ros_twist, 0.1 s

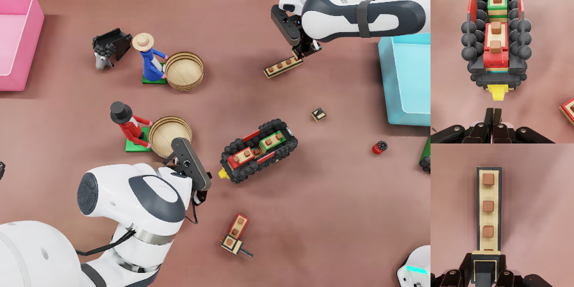R 635 -220 59, 0 0 -100, 88 47 0, 31. L 213 48 100, 31 -50 -81, -87 -49 -3, 1. Camera -4 -1 896, 36 3 -93, 3 -100 -2

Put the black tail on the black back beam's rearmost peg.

right_twist: {linear: {x: -0.001, y: 0.004, z: -0.011}, angular: {x: -0.04, y: -0.04, z: -0.01}}
right_gripper: {position: 0.000}
left_twist: {linear: {x: 0.000, y: 0.000, z: 0.000}, angular: {x: 0.00, y: 0.00, z: 0.00}}
left_gripper: {position: 0.000}
